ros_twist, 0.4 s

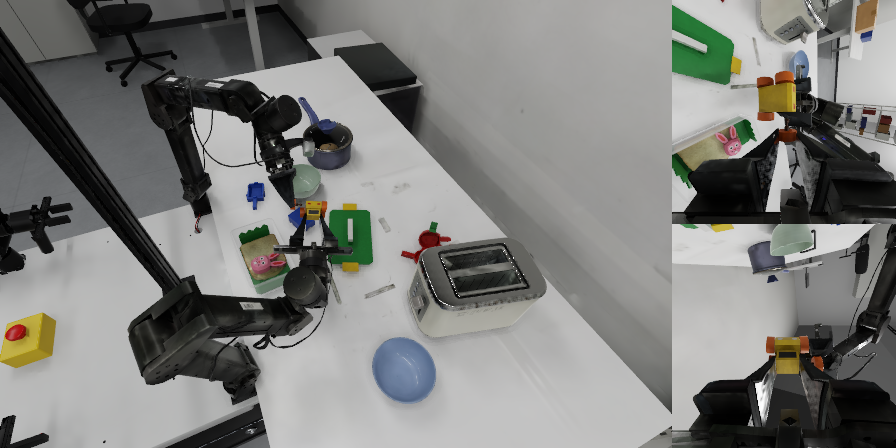R 263 -99 220, 34 92 20, -94 32 14, 29. L 225 -63 251, 1 -75 -66, -12 -66 74, 24. Camera 123 -568 798, 24 58 -78, 92 -39 0

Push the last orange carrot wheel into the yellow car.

right_twist: {linear: {x: 0.000, y: 0.000, z: 0.000}, angular: {x: 0.00, y: 0.00, z: 0.00}}
right_gripper: {position: 0.000}
left_twist: {linear: {x: 0.019, y: -0.004, z: -0.003}, angular: {x: 0.02, y: -0.01, z: 0.03}}
left_gripper: {position: 0.000}
